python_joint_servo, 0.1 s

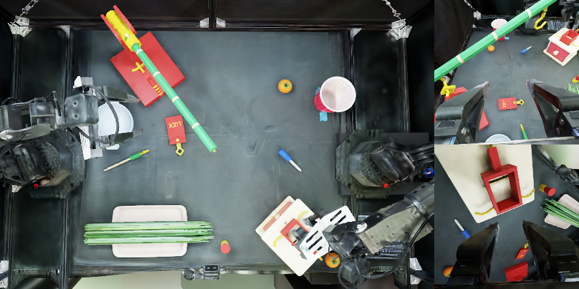R joints 36 -23 34 -5 61 -83, -158 -219 195, -12 28 -95, -52 80 30, 35. L joints 24 -42 35 -22 38 26, 94 155 342, 13 -86 -50, -99 -14 -1, 56. Camera -6 4 1005, 6 -2 -100, 0 -100 2
right.servo_j([0.633, -0.408, 0.600, -0.082, 1.072, -1.457])
right.gripper.move(0.035)
left.servo_j([0.424, -0.731, 0.616, -0.385, 0.659, 0.453])
left.gripper.move(0.056)

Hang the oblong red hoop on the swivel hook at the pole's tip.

right.servo_j([0.810, -0.308, 0.532, -0.208, 1.166, -1.306])
right.gripper.move(0.034)
